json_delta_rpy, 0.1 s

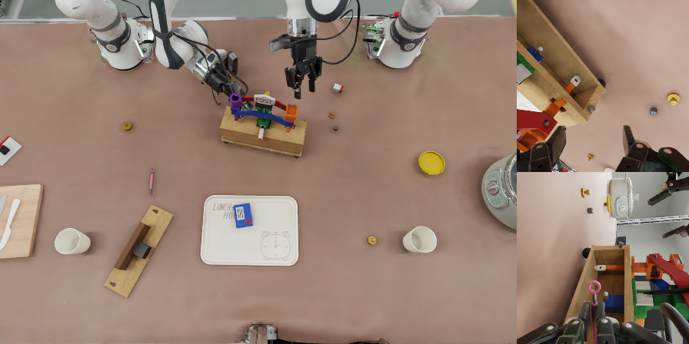R 270 -38 73, 65 74 -16, 11 12 99, 8. L 278 147 168, 58 10 -81, -60 72 -34, 60. Camera 852 20 1050, -33 -2 -94, -1 100 -2

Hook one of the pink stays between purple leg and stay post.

{"right": {"position": {"x": -0.6, "y": -1.2, "z": -0.8}, "rotation": {"roll": -0.2, "pitch": 0.2, "yaw": 0.0}, "grip": 0.00}, "left": {"position": {"x": 2.8, "y": 10.7, "z": -5.4}, "rotation": {"roll": -1.4, "pitch": 2.2, "yaw": 3.1}}}
